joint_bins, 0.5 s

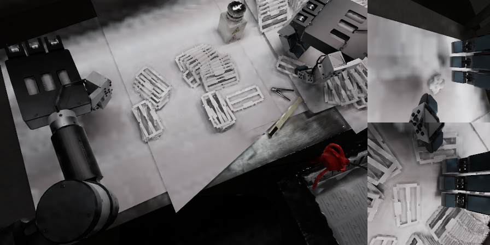R joints 148 -44 -165 -52 6 -21 46, 602 -240 21, 3 -16 -99, -99 -14 -1, 26, tips -112 -68 128, -99 -99 124, -74 -116 126, -52 -136 121. L joints -105 -70 -42 84 67 -88 106, 511 292 51, -9 17 -98, 45 89 12, 59, tips -109 60 135, -120 127 135, -95 145 136, -71 164 128. Camera 288 57 547, 29 -1 -96, -2 -100 0

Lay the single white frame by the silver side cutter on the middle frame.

131 124 129 140 112 113 142 58 128 128 128 128 128 128 128 128 128 128 128 128 128 136 128 154 122 120 146 130 128 128 128 128 128 128 128 128 128 128 128 128
